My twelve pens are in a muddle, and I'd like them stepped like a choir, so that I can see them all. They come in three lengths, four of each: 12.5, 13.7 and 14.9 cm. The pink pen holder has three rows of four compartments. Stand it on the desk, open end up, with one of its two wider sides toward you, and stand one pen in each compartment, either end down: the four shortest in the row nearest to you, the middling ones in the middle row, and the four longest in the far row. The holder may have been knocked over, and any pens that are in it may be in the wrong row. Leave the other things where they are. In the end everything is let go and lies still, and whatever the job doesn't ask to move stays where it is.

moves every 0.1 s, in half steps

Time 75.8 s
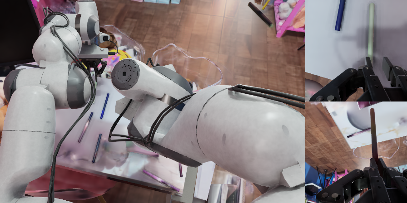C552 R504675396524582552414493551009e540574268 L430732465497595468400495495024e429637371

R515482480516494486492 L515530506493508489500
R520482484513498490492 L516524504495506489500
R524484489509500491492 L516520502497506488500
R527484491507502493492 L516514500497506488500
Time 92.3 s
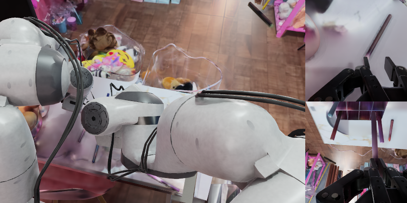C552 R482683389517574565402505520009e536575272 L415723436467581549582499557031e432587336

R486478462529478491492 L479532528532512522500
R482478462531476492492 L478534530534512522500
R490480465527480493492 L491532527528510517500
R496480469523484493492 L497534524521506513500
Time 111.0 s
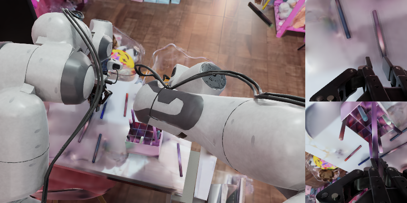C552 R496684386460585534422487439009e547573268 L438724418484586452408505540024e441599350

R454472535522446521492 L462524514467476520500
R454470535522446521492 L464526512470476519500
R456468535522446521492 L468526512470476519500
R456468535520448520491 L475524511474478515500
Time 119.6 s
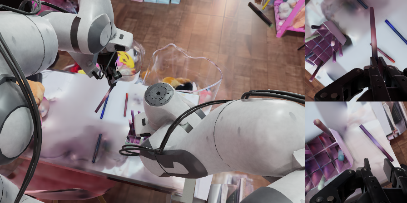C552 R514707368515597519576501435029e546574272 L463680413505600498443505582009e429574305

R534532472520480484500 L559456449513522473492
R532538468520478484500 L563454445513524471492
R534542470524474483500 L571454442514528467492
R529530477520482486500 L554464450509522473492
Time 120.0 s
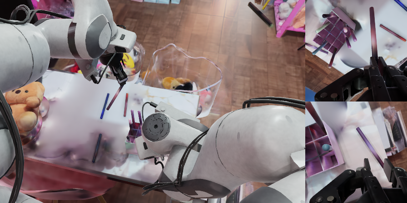C552 R517713364520592533585500447029e546574272 L472673409518598504455504589009e426573297

R527538479522480488500 L557470448508522469492
R524542485526476487500 L558474451508526465492
R524550489532470486500 L566478450507530459492
R522560488534466488500 L571480448507534457492
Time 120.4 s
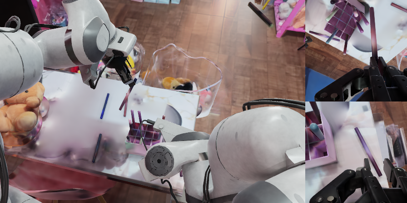C552 R520718360521585548592500460029e545574274 L481670405534594506468506595009e424573293

R517562492535466490500 L569482448505534456492
R514560498533468492500 L564482451505530458492
R511550505529476493500 L553484458504524464492
R505542509523484497500 L545484463504520470492
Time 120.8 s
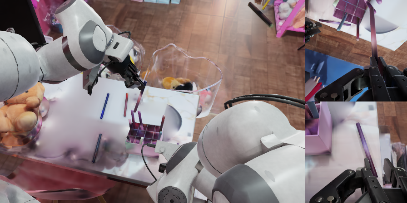C552 R522726358516577562597500476029e541575280 L489669401550587502484507598009e422573292

R501534510518488498500 L540484467503518474492
R499526512514492498500 L536484468501516478492
R499522510512494499500 L534484470500514480492
R499520510512494499500 L530484469498512482492
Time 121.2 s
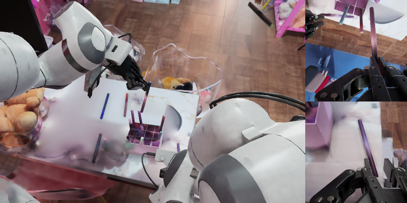C552 R523731358514574566598499481029e537577284 L493669400556583501492505600009e421573293

R501518510510496501500 L528484469498510482492
R501520508508498501500 L528486469496510481492
R501518508508498501500 L526486469496510483492
R499512510506500503500 L521486472496508485492
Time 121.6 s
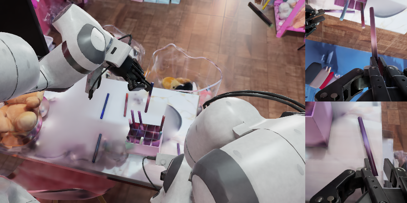C552 R523733357513572568598499482029e536578287 L495669399560580500495503600009e420573293

R497508510506500503500 L517486474493506489492
R497502512506500503500 L515486474493504489492
R496500514506500503500 L515488474493504491492
R496498516506500503500 L515488474493504491492
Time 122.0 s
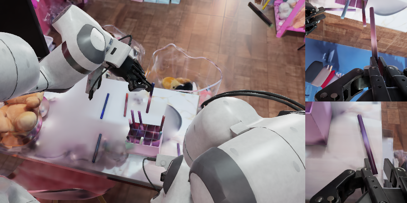C552 R523734357513572568598499482029e535578288 L496668398561579499496504600009e420573293

R496498516506500503500 L511488477495504491492
R497500512 L506488485497502494492
R497502510 L501492490
R497502506 L499494494
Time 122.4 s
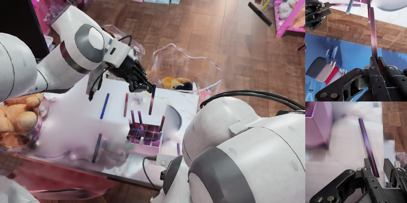C552 R523733358513571569598500482029e535579288 L497667396564577497498506600009e419573292

R500502504
hold
hold
hold
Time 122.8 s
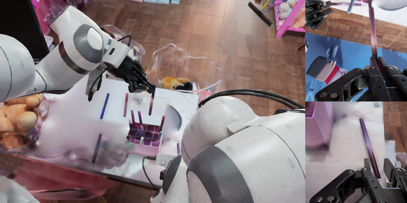C552 R523734359512571569598500482029e534579289 L497667395564577497498506600009e419573292

L502502502
L502502502
L502502502
L502502504
L500502504
L500502504
R502508500 L500510504
R504516500 L500518502
R504522500 L502542502
R504526500 L502562502
R502526502 L501582506
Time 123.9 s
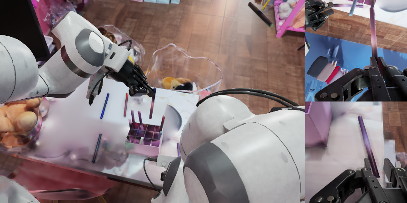C552 R524736358513571569598500482029e534580291 L497671394565576495498507600009e420573293

R500524502 L499594508502498500492
R498518504 L499590510
R496516502 L497582510
R496512502500500500495 L497566510
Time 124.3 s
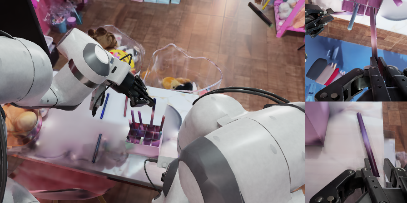C552 R524738359513571569598500482028e532581293 L497683394565576495498508600009e424573299

R494508501502500500495 L499552512
R494508499500498500473 L497546512
R494508497500498500477 L497546512
R494508497500500502480 L495556509
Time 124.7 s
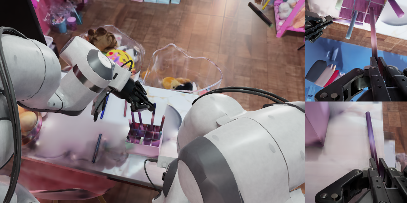C552 R524738359513570570598500482010e532581294 L497690394565575495498508600009e427574303

R495508495498500502489 L495566507
R495508495498500502492 L493576507
R495506495498500500492 L493582507
R495498495498500500492 L493576507
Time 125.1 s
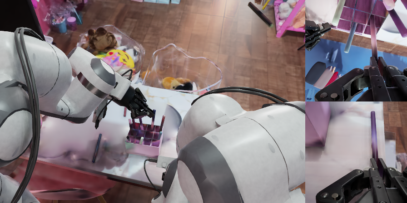C552 R524738359513570570598500482009e532581294 L497698393566575496498508600009e430575307

R497490496496502502492 L493568509
R498466496490508503492 L495550509
R498442496483516506492 L497534512
R500418500477524507492 L499520512
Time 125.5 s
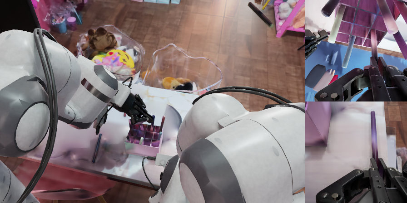C552 R522737358514574565597501478009e533580291 L496706393565575495498508600009e434576311

R505396509477528507492 L498512514
R505382513476528511492 L500508514504500502515
R503380510476528513492 L500508514504500502515
R501380510478526515492 L496502514504500502514
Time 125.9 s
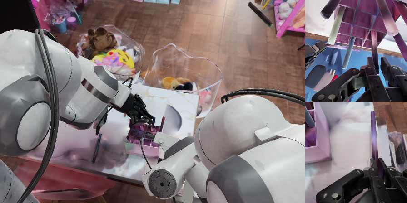C552 R521725360521583551592500461009e541576281 L496706393565575495498508600021e434576312

R499384506478526517492 L494494513504500502506
R496386502478526519492 L486476512
R494388499477526521492 L480458512
R492386499477526521492 L474444513501496506500
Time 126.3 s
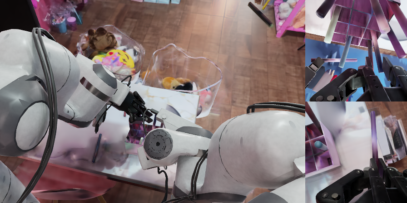C552 R519712363521590537584503446009e547573269 L495704395565576497498506600024e433576311

R488388497476526519492 L468432514499490512500
R482394500477526521492 L463438522498478520500
R477402505479526524492 L458448531497468528500
R475416511479526526492 L453462537494462532500
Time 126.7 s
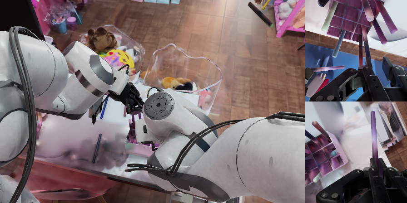C552 R516698364517596524574504433009e552573261 L491697399558581502488507599024e429574306

R472426515481526528492 L453474539494460536500
R468434516480524530491 L446484544492458537500
R466438518482524530491 L443488554490456537500
R465440522482526532492 L438490563488454537500
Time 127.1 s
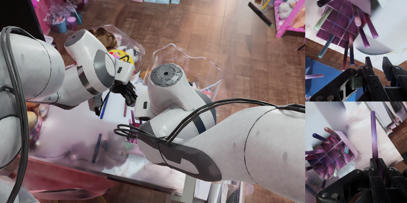C552 R512691366508598515563507423009e554573261 L485695404544589507470507595024e428574304

R463442524482526532491 L435494573486454537500
R463444526482526532492 L434500579486454537500
R460446527482526532492 L434506579482454536500
R458446527482526532492 L434514579478456536500
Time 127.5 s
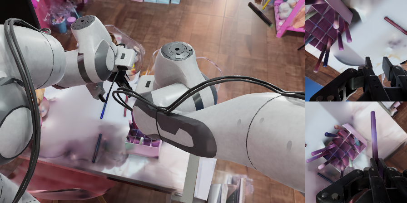C552 R506684369496600508548509413009e553573264 L476693414527596510449505586024e429575307

R458446529484526532491 L434520579475456537500
R460448527486524533491 L434534579474456535500
R463450526486526533491 L434548579474458533500
R472458519489518525491 L446544562479468526500
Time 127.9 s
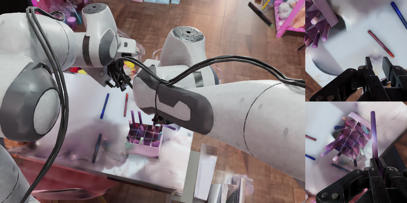C552 R500678374481598502532508406009e552573267 L467697424510599502430506571024e436578319

R474462517493518525491 L446554560479468526500
R472464517495520528491 L447558558477468525500
R474466515495518526492 L449550554479470524500
R474468517497520526491 L447554558477470523500
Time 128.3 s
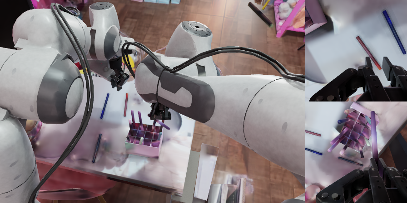C552 R497676376472596501522507403009e551573268 L461705431502600493420506560024e442585330

R473470521499522528491 L442560562475468525500
R475472521501520526491 L447552556477470523500
R475474523503522529491 L447560558475468523500
R473474525504526533491 L449564558471464523500
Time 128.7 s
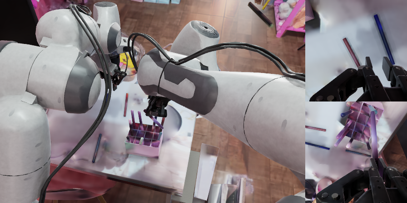C552 R493674378462593503510507401009e551573269 L455713437495598482412505548024e446594342

R478478517505520527491 L460550546478470519500
R480480516505522529491 L465554544476468517500
R478480517506524531491 L471558537472464515500
R476478517506528533491 L474560533468460514500
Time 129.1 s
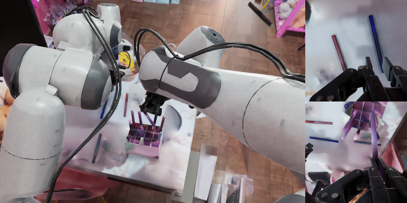C552 R489673381452588509496508400009e551574269 L451720441492595469406503533024e448606353

R480478516506524531491 L476562533468462512500
R486478512507518527491 L478556532475468511500
R491478509507514523491 L483550528481476508500
R495478507508512519491 L489540523485482506500
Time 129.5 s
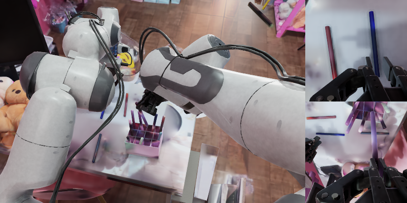C552 R486673383445582515484507401009e552574269 L448729444492590457402501521024e448621362

R497478506508508517491 L492530517487484505500
R498478504508506515491 L492522513490486503500
R500478504508506515491 L493518511492486503500
R502478502509504513491 L491512507494488501500
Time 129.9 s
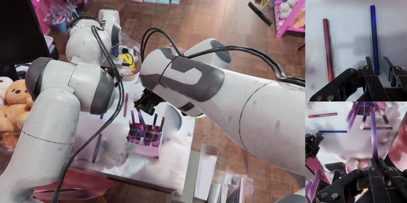C552 R485673384443580517479506402009e552574270 L448733446492588454401500517024e447628366

R502478502509502513491 L491512505494490501500
R502478502509504513491 L492514503494492499500
R503478504509504513491 L492514503494492499500
R504480502509502511491 L492510501496492500500
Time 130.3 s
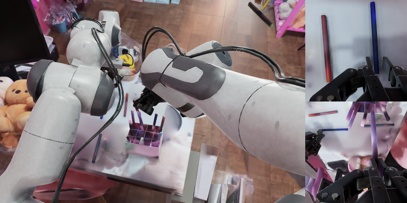C552 R484672385441578519477505403009e552574270 L447734447492588453401500517024e446631367

R506480501509500509491 L492506499496492500500
R506480501509498507491 L494502499496492500500
R508480501509498507491 L494500499496492500500
R508480501509498507491 L494500497496492500500
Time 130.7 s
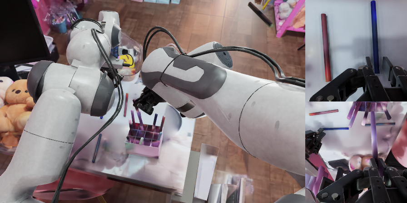C552 R484672385440577520476506403009e552574269 L447735447492588453401500516024e446632367

R506482497507498507491 L492500499496492500500
R505484495505498505491 L494500499
R501488494
R500494496
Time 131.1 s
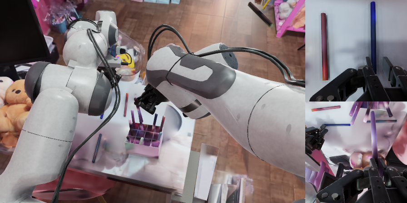C552 R485670385438575521477508403009e554574268 L446735447495587451401501512024e444633368

hold
hold
R500504502
R500504504
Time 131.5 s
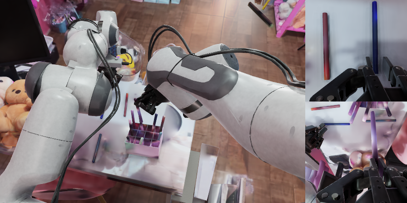C552 R485669384438575521477508403009e554574267 L447735447495587451401501512024e444634368

R500502504 L496500498
R500502504 L496500498
R500502504 L496500498
R500502504 L496500498
R500502504 L496500498
R500502504 L496500498
R500510504 L496508498
R498516504500496500492 L494516497
R498536504500488500492 L494520497
R498554504498480500492 L494524499
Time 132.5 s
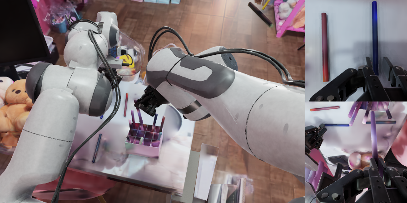C552 R485673384437575520479509403009e553574269 L447736446494587451401500512024e444634369

R496572503498474502492 L496522502
R495580505496470502492 L496520503
R493576509498474502492 L497518508
R493568511498478500492 L497516510
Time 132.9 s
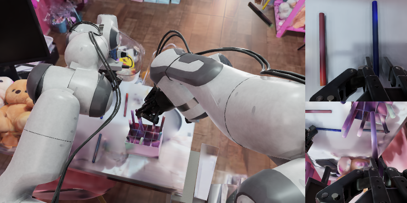C552 R485684384435575512491508401009e546575277 L446738445494586449401500512024e444635369

R491552511498484500492 L497512510
R493540509498488502492 L499512512
R495534507498494502492 L499510512506500499477
R497532506 L499508512506500499477
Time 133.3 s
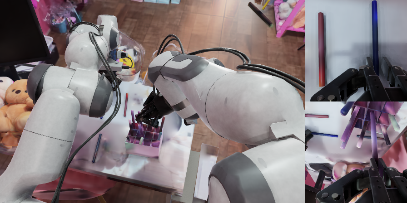C552 R484692384436576509496508400009e540576283 L446739445494586449401500512016e444636369

R500542504 L499508512506500499480
R500550504 L501508510506500499490
R502560504 L501508510504500498492
R502568504 L501506508504500498492
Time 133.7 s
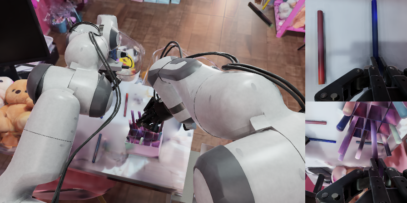C552 R485698384436576509496508400009e537577286 L446739446494587450401500512009e444636369

R501564506 L502498504504502498492
R501556508 L502490502
R499536508500496504492 L502464498510508497492
R497520508499496506492 L503436492515514496492
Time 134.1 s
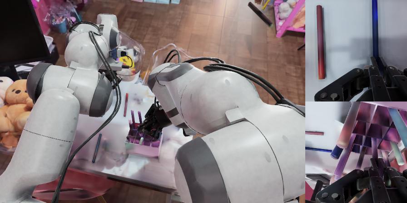C552 R485709385436577508496508400009e531580291 L446739449493589455401499513009e444633368

R495506505499498506492 L506408483521520492492
R495498505499498506492 L508384469525526491492
R496494503499498506492 L505390460521524490492
R496494502499498506515 L507390444521526490492
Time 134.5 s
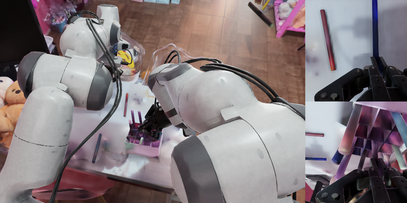C552 R485710385436577508497508400009e530581292 L448726451492595469403499523009e446617361

R496494502497498506515 L509396439522526488492
R496494502497498506514 L510406437522526488492
R498492502497498506512 L512404433522526486492
R502490500 L514402431522526486492
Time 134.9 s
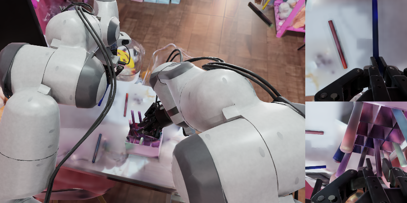C552 R485709385435575507497507400024e531581293 L451714447494598482406500535009e446600349

R504490498 L517400429522526486492
R510480497 L521400426524526485492
R515468494500500500500 L525402424524526483492
R517462490 L525412426522526483492
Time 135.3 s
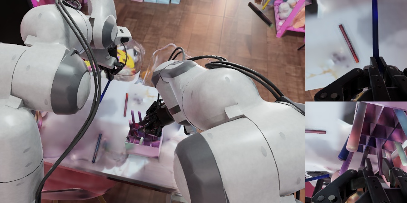C552 R486707387434575508497508400024e532581292 L456701441499600496411501545009e441587334

R530438481498508498500 L536414416524530481492
R542420473496514498500 L545416407527532477492
R555412464496522498508 L550424401527532475492
R562410455496526498508 L550428399527532473492
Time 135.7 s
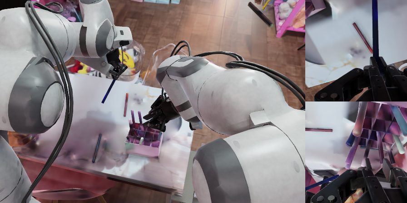C552 R491699387436576512491508401029e538578286 L463691431509599509419502559009e434578319

R558422451498524500506 L543440410521526474492
R563430445496526500506 L542444414521524472492
R569436442496528498506 L546444419521526472492
R565446443496526498500 L543448427521524474492
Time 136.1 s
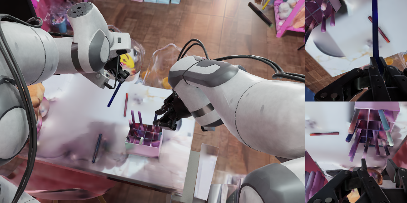C552 R501689383439577519479507402038e550574274 L470684421522596519427503569009e427574304

R567448442498528498500 L545446425521524474492
R570450440498528500500 L547444425521524474492
R567456442498528498500 L545448431519522474492
R569456442498528500507 L544452433517524472492
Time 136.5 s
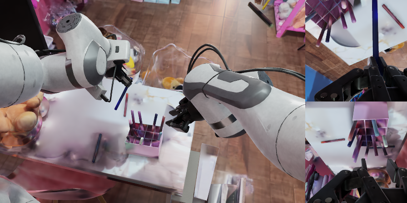C552 R512683378442578525467506406039e559574261 L477678412534591526436502577009e420573293

R574458440498530498507 L542456435518524470492
R569462444498528498505 L539462440515524472492
R571462444498530498500 L539468440516524470492
R571462444498532498500 L543470441514526465492
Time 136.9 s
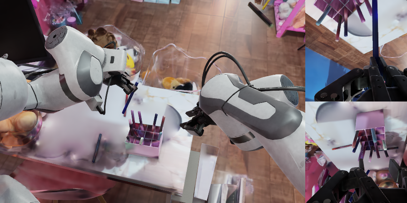C552 R524677373447579532454505411045e563576247 L483675403548583528446503584009e412574287

R562468449498530498500 L540472448514524467492
R558468451498530498500 L540472448514524467492
R550472452498530498500 L542472451512524467492
R544474455498528500500 L542470455512524467492
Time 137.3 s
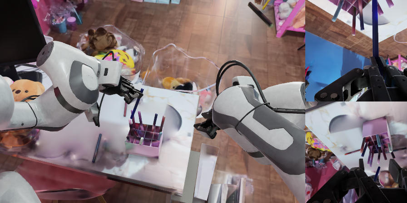C552 R534672369454579539441506419045e562579234 L488674396561575526457504590009e403577285

R529482461498520500500 L532472468509518473492
R520486466498516500500 L529470473509514475492
R515488472496516500500 L527470477509512477492e456518499
R513490475496514500500 L527470479509512479492e460516499
